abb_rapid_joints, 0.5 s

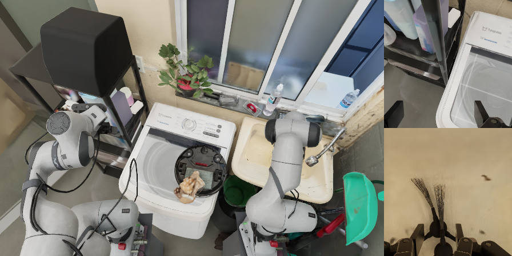R joints -10 61 -23 -111 -38 168 125, 437 -693 36, -16 -44 -88, -94 34 0, 43. L joints 4 -63 6 -161 3 126 7, 350 389 593, 47 1 -88, 0 -100 -1, 88. Camera -171 9 1438, 53 -1 -85, -1 -100 1
T_ROB_R: MoveAbsJ [-9.8,60.6,-23.5,-111.0,-38.1,167.8,124.6], vmax, fine, tool0;
T_ROB_R: g_MoveTo 42.5;
T_ROB_L: MoveAbsJ [4.2,-63.2,6.1,-161.3,2.5,126.0,6.7], vmax, fine, tool0;
T_ROB_L: g_MoveTo 88.0;

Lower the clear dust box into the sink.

T_ROB_R: MoveAbsJ [-7.6,53.4,-23.5,-116.5,-38.6,165.5,124.4], vmax, fine, tool0;
T_ROB_R: g_MoveTo 42.3;
